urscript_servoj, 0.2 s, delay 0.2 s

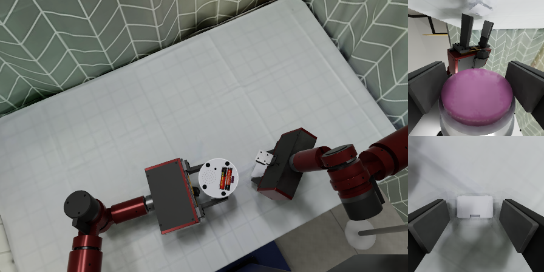R joints 137 -83 7 105 33 -89 -126, 315 -137 34, 26 20 -94, 59 -81 -1, 62. L joints -103 -107 108 -59 -85 77 -77, 331 -9 96, -18 -98 7, 98 -18 0, 70. Camera 210 87 858, 29 -15 -95, -46 -89 0
servoj([2.3961, -1.4469, 0.1251, 1.8280, 0.5778, -1.5500, -2.2039]) # right
rq_move(53) # right
servoj([-1.8051, -1.8648, 1.8839, -1.0380, -1.4897, 1.3461, -1.3412]) # left
rq_move(26) # left

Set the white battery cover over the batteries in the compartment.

servoj([2.3787, -1.4400, 0.1051, 1.7994, 0.5587, -1.5132, -2.2106]) # right
rq_move(52) # right
rq_move(158) # left
